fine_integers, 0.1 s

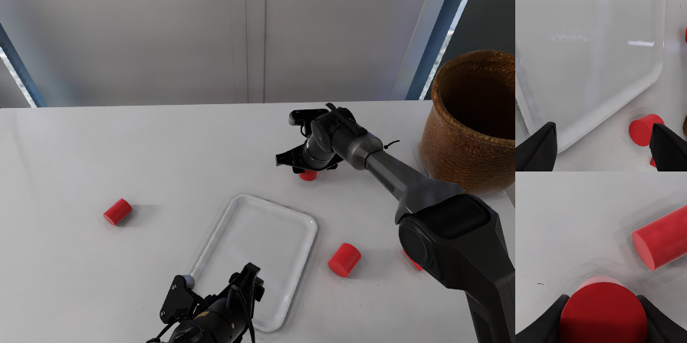R 535 -101 48, 38 4 -92, 10 -99 0, 44. L 223 39 91, 61 -35 -71, 58 -42 70, 66. Camera -13 28 730, 62 -1 -79, -2 -100 0
53502,-10055,4767,-30591,-1534,-6053,4418,22335,3936,9136,21451,11330,5306,6615

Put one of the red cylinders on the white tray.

51217,-6981,6729,-30277,-3250,-5876,0,29839,2269,10319,24099,5939,5881,6707
